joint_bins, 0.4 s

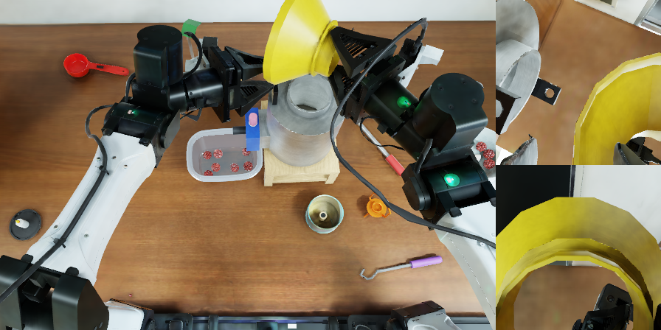R joints 14 69 59 6 -23 86, 383 -85 399, 79 61 -6, -2 -8 -100, 69. L joints -16 89 73 -8 49 -91, 393 10 330, 38 -89 -26, 43 -8 90, 42. Camera 30 33 898, 35 1 -94, 1 -100 -1

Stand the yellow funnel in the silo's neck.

128 128 128 128 128 128 76 124 133 129 134 126 125 114
